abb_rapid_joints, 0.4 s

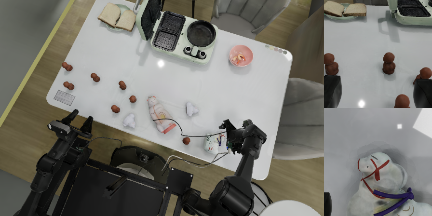R joints -16 104 -72 9 65 28, 324 -354 85, -2 13 -99, -73 -67 -8, 83. L joints -3 7 -11 3 25 -4, 179 287 201, 95 -2 -31, -2 -100 0, 56. Camera 177 -74 944, 20 7 -98, 34 -94 0
T_ROB_R: MoveAbsJ [-16.4,103.8,-72.5,9.0,65.2,27.9], vmax, fine, tool0;
T_ROB_R: g_MoveTo 83.0;
T_ROB_L: MoveAbsJ [-3.4,6.7,-10.6,2.6,25.2,-3.8], vmax, fine, tool0;
T_ROB_L: g_MoveTo 55.7;

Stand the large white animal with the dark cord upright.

T_ROB_R: MoveAbsJ [-15.2,109.7,-71.9,9.1,63.9,27.2], vmax, fine, tool0;
T_ROB_R: g_MoveTo 83.6;
T_ROB_L: g_MoveTo 56.3;
